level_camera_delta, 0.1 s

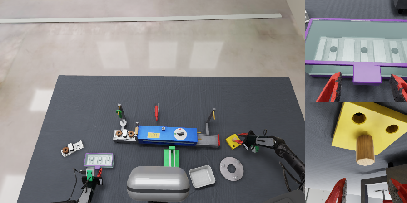R 485 1183 387, -44 82 37, -63 1 -77, 42. L -352 1194 205, 2 58 82, 100 1 -2, 45. Camera 1261, -2 88 48, 100 2 0

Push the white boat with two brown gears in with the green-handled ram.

R500500500500500500501 L498491492500501501501
